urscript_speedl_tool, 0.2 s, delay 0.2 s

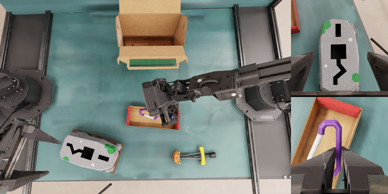R 29 600 77, -56 81 -18, -25 4 97, 5. L -229 441 -66, 70 68 -22, -30 0 -95, 68. Camera 681, 2 98 19, 100 -2 0

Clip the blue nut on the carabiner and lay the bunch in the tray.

speedl(in_tool([-0.003, 0.007, 0.061, -0.31, -0.58, -0.09]), a=5) # right
rq_move(255) # right
speedl(in_tool([0.000, -0.005, 0.002, 0.00, 0.00, 0.00]), a=5) # left
rq_move(1) # left
